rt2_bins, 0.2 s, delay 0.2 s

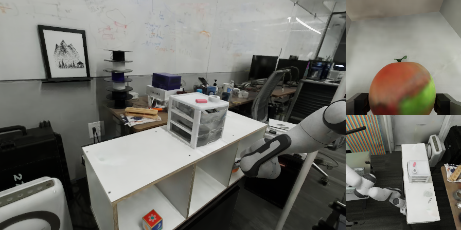R 634 -294 51, 52 -8 -85, -17 -99 -1, 68. Camera 268 534 668, 71 -61 -37, -63 -78 7

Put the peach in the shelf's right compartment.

0 128 128 128 128 128 128 43
